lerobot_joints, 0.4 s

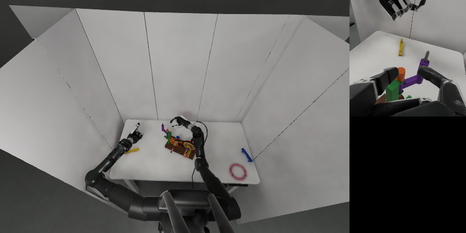R joints -53 7 -16 35 -36 14 46, 601 71 244, -23 91 -35, 95 29 11, 27, tips -8 126 177, -6 174 177, -9 119 109, -35 125 113, -59 129 105. L joints -43 69 -46 -12 -149 -9 49, 558 323 302, 81 -42 41, 53 21 -82, 28, tips 8 124 180, 8 175 179, 12 121 112, 39 124 115, 64 129 106. Camera -107 55 1200, 64 -1 -77, 1 -100 1
{"right_j1.pos": -52.9, "right_j2.pos": 6.5, "right_j3.pos": -15.7, "right_j4.pos": 34.8, "right_j5.pos": -36.0, "right_j6.pos": 14.5, "right_j7.pos": 46.3, "right_grip.pos": 26, "right_thumb_x.pos": -8.1, "right_thumb_y.pos": 125.8, "right_thumb_z.pos": 176.6, "right_index_x.pos": -6.3, "right_index_y.pos": 174.4, "right_index_z.pos": 177.1, "right_middle_x.pos": -8.9, "right_middle_y.pos": 118.8, "right_middle_z.pos": 108.6, "right_ring_x.pos": -34.6, "right_ring_y.pos": 125.1, "right_ring_z.pos": 113.1, "right_little_x.pos": -58.7, "right_little_y.pos": 128.8, "right_little_z.pos": 105.4, "left_j1.pos": -43.2, "left_j2.pos": 69.4, "left_j3.pos": -46.3, "left_j4.pos": -12.1, "left_j5.pos": -148.7, "left_j6.pos": -9.1, "left_j7.pos": 48.7, "left_grip.pos": 27, "left_thumb_x.pos": 7.8, "left_thumb_y.pos": 124.3, "left_thumb_z.pos": 180.4, "left_index_x.pos": 7.8, "left_index_y.pos": 175.3, "left_index_z.pos": 178.6, "left_middle_x.pos": 11.8, "left_middle_y.pos": 121.4, "left_middle_z.pos": 112.0, "left_ring_x.pos": 38.9, "left_ring_y.pos": 124.4, "left_ring_z.pos": 115.2, "left_little_x.pos": 64.0, "left_little_y.pos": 129.1, "left_little_z.pos": 105.8}

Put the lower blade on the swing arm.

{"right_j1.pos": -47.7, "right_j2.pos": 3.4, "right_j3.pos": -17.7, "right_j4.pos": 17.1, "right_j5.pos": -37.2, "right_j6.pos": 9.7, "right_j7.pos": 38.9, "right_grip.pos": 33, "right_thumb_x.pos": -8.2, "right_thumb_y.pos": 125.3, "right_thumb_z.pos": 176.8, "right_index_x.pos": -6.3, "right_index_y.pos": 174.4, "right_index_z.pos": 177.1, "right_middle_x.pos": -8.9, "right_middle_y.pos": 118.8, "right_middle_z.pos": 108.4, "right_ring_x.pos": -34.5, "right_ring_y.pos": 125.1, "right_ring_z.pos": 112.9, "right_little_x.pos": -58.7, "right_little_y.pos": 128.8, "right_little_z.pos": 105.4, "left_j1.pos": -43.2, "left_j2.pos": 69.4, "left_j3.pos": -46.3, "left_j4.pos": -12.1, "left_j5.pos": -148.7, "left_j6.pos": -9.1, "left_j7.pos": 48.7, "left_grip.pos": 32, "left_thumb_x.pos": 7.7, "left_thumb_y.pos": 124.5, "left_thumb_z.pos": 180.4, "left_index_x.pos": 7.7, "left_index_y.pos": 174.5, "left_index_z.pos": 178.4, "left_middle_x.pos": 11.8, "left_middle_y.pos": 121.4, "left_middle_z.pos": 112.0, "left_ring_x.pos": 38.9, "left_ring_y.pos": 124.4, "left_ring_z.pos": 115.2, "left_little_x.pos": 64.0, "left_little_y.pos": 129.1, "left_little_z.pos": 105.8}
